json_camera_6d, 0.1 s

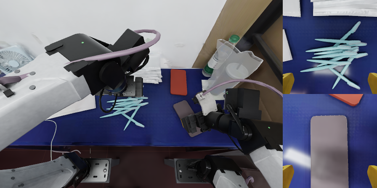R 222 87 482, -18 1 98, 93 -33 17, 94. L -73 -20 424, -6 8 99, 100 1 6, 93. Camera 540, 0 -46 -89
{"right": {"position": [0.222, 0.087, 0.482], "rotation": [-0.323, -0.945, -0.049, 0.930, -0.327, 0.171], "gripper": 0.094}, "left": {"position": [-0.073, -0.020, 0.424], "rotation": [0.008, -0.997, 0.082, 0.998, 0.013, 0.061], "gripper": 0.093}}

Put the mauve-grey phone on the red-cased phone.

{"right": {"position": [0.222, 0.087, 0.482], "rotation": [-0.323, -0.945, -0.049, 0.930, -0.327, 0.170], "gripper": 0.094}, "left": {"position": [-0.102, -0.012, 0.397], "rotation": [0.015, -0.996, 0.083, 1.000, 0.016, 0.012], "gripper": 0.094}}
